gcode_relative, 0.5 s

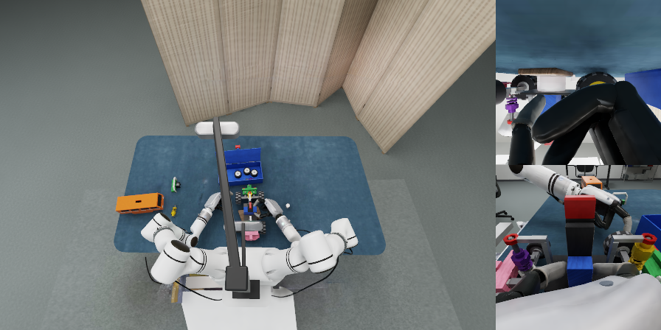R 285 -45 83, -1 94 -35, 100 1 -1, 29, tips -1 94 125, -16 120 152, -14 79 81, -30 80 71, -46 83 61. L 341 86 47, 2 -94 -33, 100 2 -1, 85, tips 4 70 141, 16 148 150, 18 80 81, 34 81 71, 54 79 71. Camera -100 -13 1288, 48 0 -88, -2 -100 -1

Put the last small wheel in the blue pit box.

T1 G91 G1 X0.0 Y0.4 Z0.0 A0.0 B0.0 C0.0 S0.0
T2 G91 G1 X-58.3 Y16.6 Z4.5 A2.7 B0.1 C-0.5 S90.5
